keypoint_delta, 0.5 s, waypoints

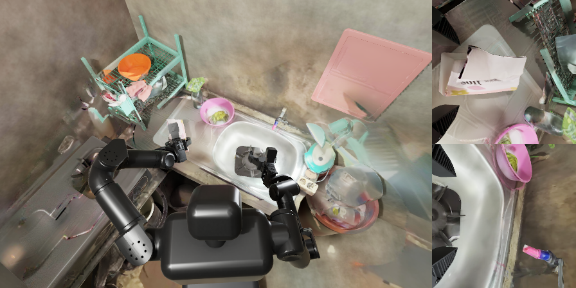R 212 1244 635, -10 49 86, 99 16 3, 94. L -231 1178 668, -16 74 65, 97 0 24, 83. Camera 1444, -2 88 48, 100 2 0

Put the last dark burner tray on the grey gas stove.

R483559519560539510552532441 L500500500504500501495500499
